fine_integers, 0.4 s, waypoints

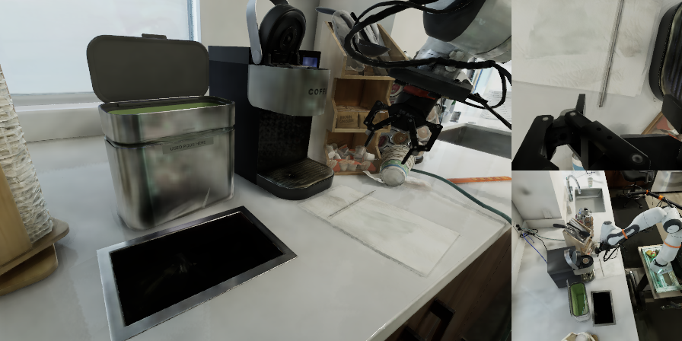R 565 -80 116, 14 27 -95, 93 28 22, 83. Camera 277 486 319, 74 -53 -41, -57 -82 5
56548,-7991,11581,-17998,-24749,-4799,8320

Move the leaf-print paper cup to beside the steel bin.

56180,-23431,11948,-15863,-27831,-6549,8322
